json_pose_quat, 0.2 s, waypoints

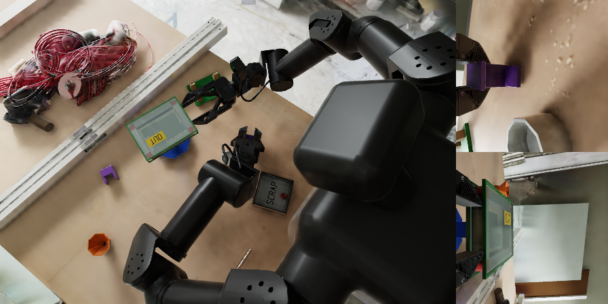R 458 -25 123, 32 95 -1, 95 -32 0, 60. L 286 -130 25, 31 -65 -70, 90 44 -1, 26. Camera 137 185 964, 17 -22 -96, -79 -62 0
{"right": {"position": [0.458, -0.025, 0.123], "rotation": [0.410, -0.575, -0.415, -0.573], "gripper": 0.060}, "left": {"position": [0.286, -0.130, 0.025], "rotation": [0.329, 0.487, 0.782, -0.209], "gripper": 0.026}}

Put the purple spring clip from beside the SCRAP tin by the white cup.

{"right": {"position": [0.458, -0.025, 0.124], "rotation": [0.406, -0.579, -0.414, -0.573]}, "left": {"position": [0.283, -0.131, 0.023], "rotation": [0.326, 0.491, 0.780, -0.211], "gripper": 0.000}}
